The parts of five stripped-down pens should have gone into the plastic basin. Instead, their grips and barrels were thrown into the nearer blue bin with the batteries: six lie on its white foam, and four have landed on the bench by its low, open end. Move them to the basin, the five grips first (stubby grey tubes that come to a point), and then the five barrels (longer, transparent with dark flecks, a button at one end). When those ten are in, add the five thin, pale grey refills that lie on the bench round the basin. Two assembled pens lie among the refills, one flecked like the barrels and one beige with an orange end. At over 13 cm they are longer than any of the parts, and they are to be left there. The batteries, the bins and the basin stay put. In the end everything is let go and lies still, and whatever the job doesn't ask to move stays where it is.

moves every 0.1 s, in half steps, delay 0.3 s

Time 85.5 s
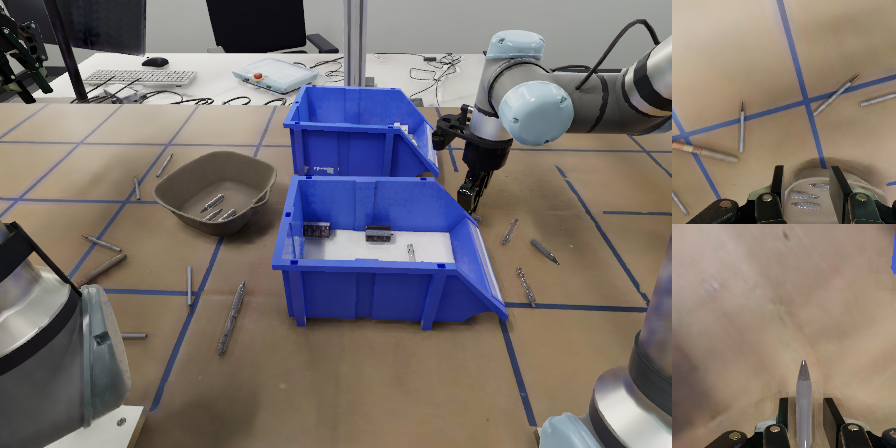C542 R561627394500600500560500580027 L371568406523597498531495595034

R500500500500500500484
R500498500500500500491
R500498500500500500491
R500498500500500500491
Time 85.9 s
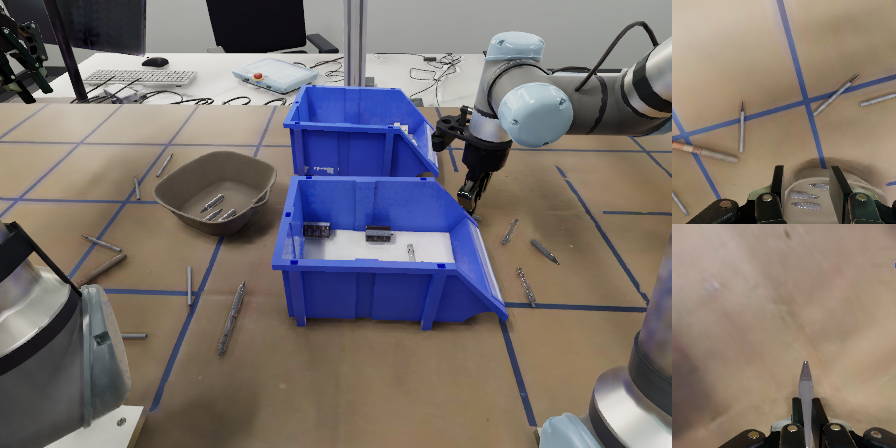C542 R560627394500600500560500580009 L371568406523597498531495595034

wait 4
R501488502
R501478502
R501468502
R501462502
R501458502502506499491
R501456502500512500491
R501456502500524500491
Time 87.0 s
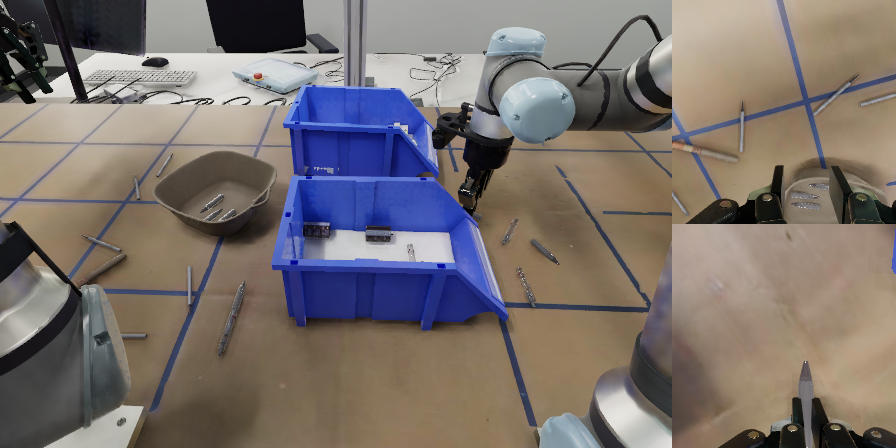C542 R560625394500600500560501580009 L371568406523597498531495595034

R501456502500536500491
R501458502500546500491
R501462502500552500491
R501472502502542499491
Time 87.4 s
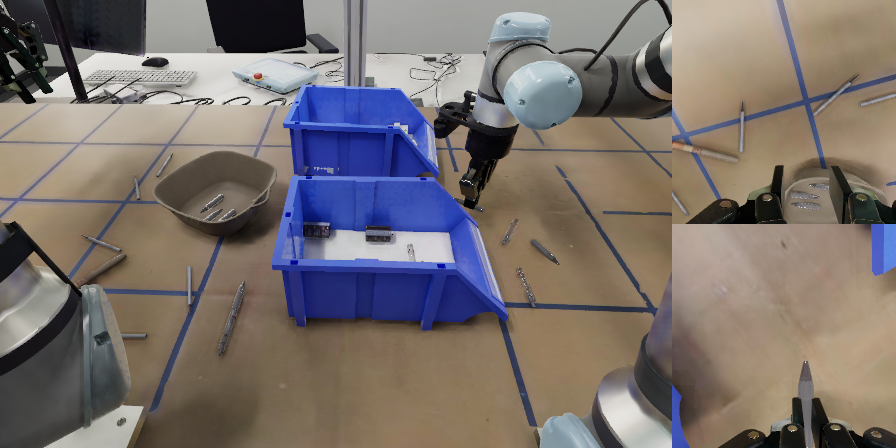C542 R561620394500600500563501577009 L371568406523597498531495595034

R501480502502530499491
R501488502502518499491
R500494503500510500491
hold
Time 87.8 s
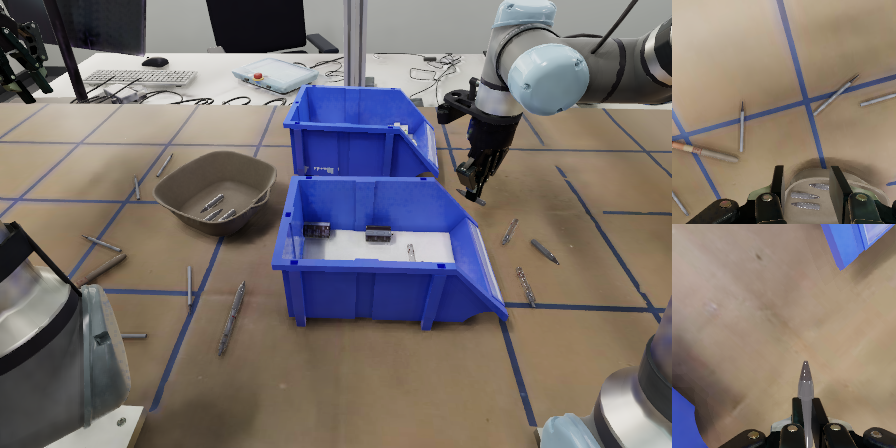C542 R561616394500600500577501564009 L371568406523597498531495595034

hold
hold
hold
hold
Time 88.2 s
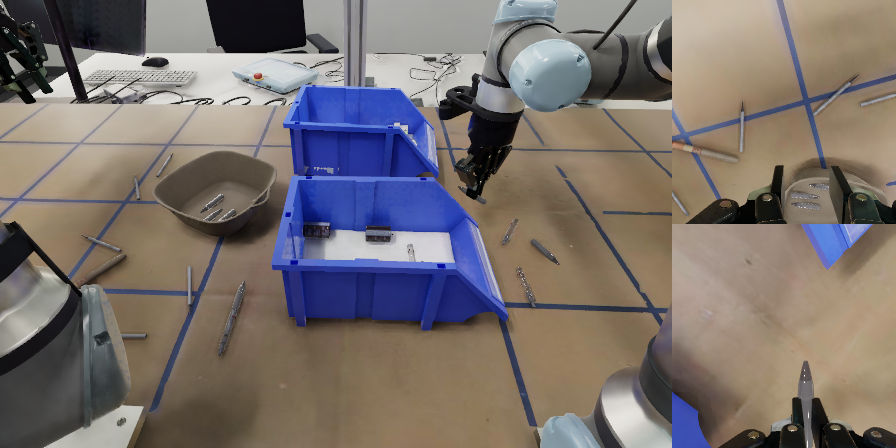C542 R561615394500600500581500559009 L371568406523597498531495595034

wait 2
R496502501
R485498506500502500491
R465494516500506500491
R440490526500514500491
R412486539500520500491
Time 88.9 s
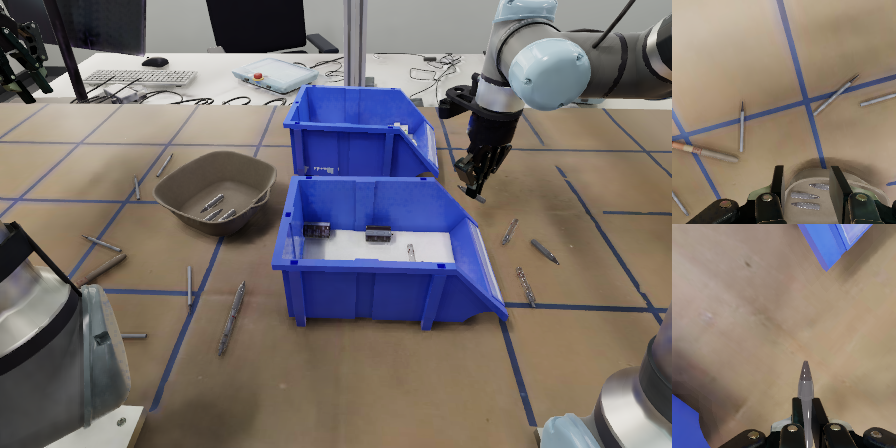C542 R560615394500600500581500559009 L371568406523597498531495595034

R384484544500526500491
R356480550500530500491
R330478548500534500491
R308476545500538500491
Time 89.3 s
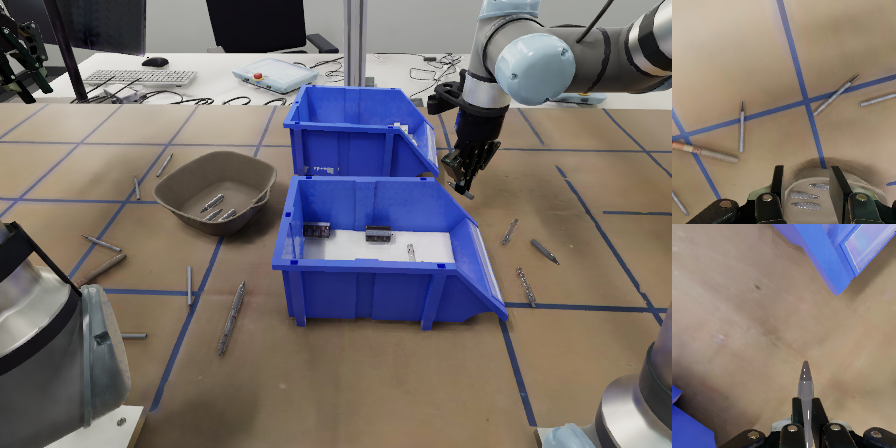C542 R554614397500600500583500555009 L371568406523597498531495595034

R286474538499542498491
R269474529499544498491
R257474515499546498491
R248474499500546500491
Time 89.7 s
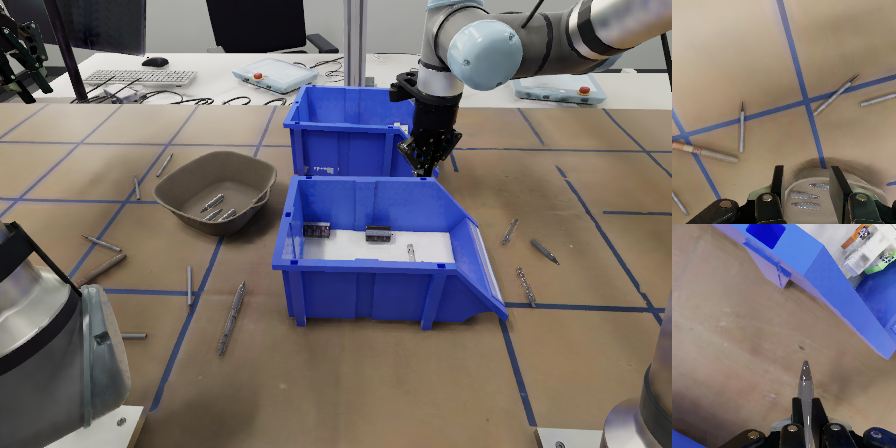C542 R535611403499600500590501543009 L371568406523597498531495595034

R245476484502546499491
R249476469502544499491
R256478456502544499491
R268480445500540500491
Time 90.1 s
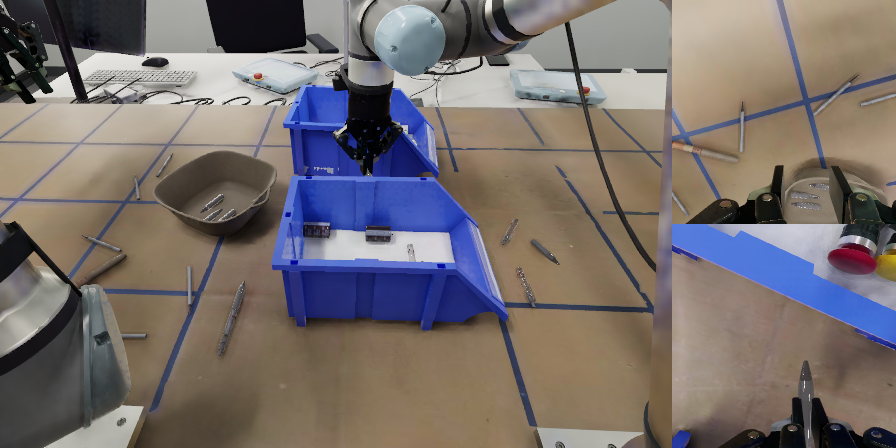C542 R506608406500600499597500526009 L371568406523597498531495595034

R286482440500538500491
R310484438500534500491
R338488439500528500491
R370490446500524500491
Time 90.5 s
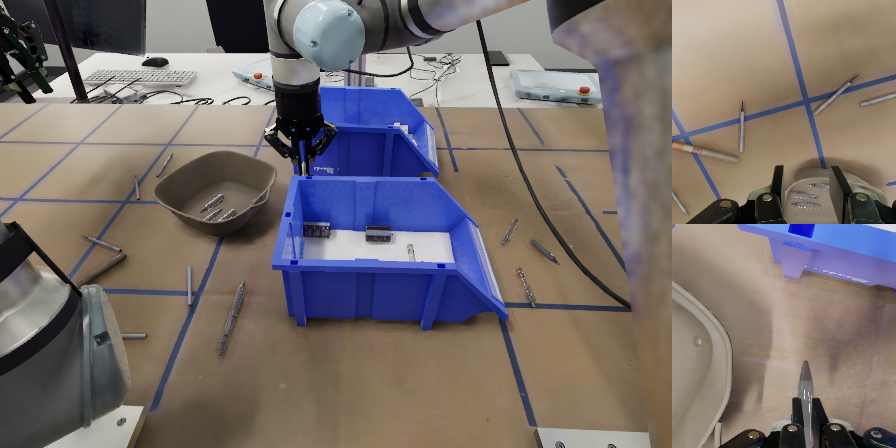C542 R476606402500600500600500508009 L371568406523597498531495595034

R406494459500516500491
R441496473500510500491
R467498485500506500491
R484498492
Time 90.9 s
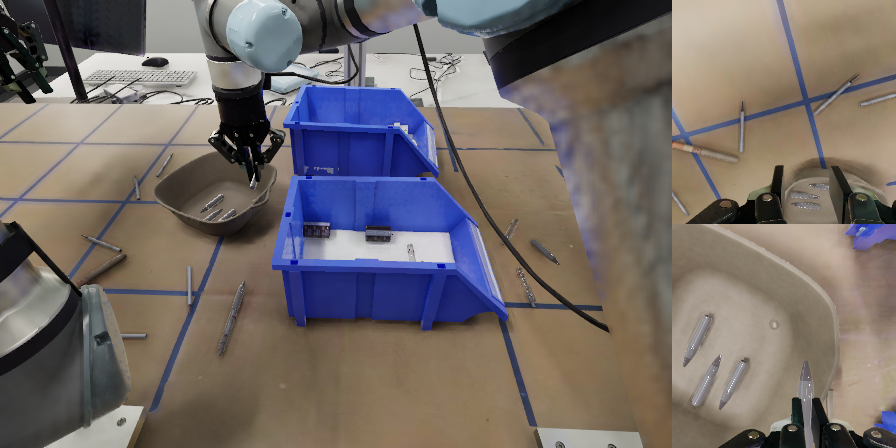C542 R456604395500600500600500496009 L371568406523597498531495595034

R492498496
hold
hold
hold
